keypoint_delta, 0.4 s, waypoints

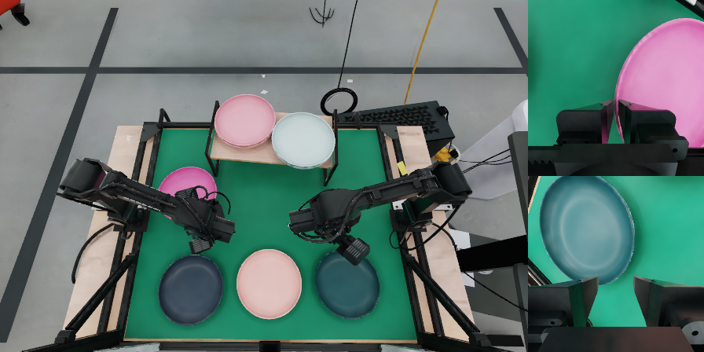R 205 796 130, 26 93 -28, -61 38 70, 38. L -230 831 217, -27 93 26, -30 -33 89, 4. Camera 906, -1 91 41, 100 1 0

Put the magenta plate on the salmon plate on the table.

R508493502499501497493503503 L507490437581502521551498531
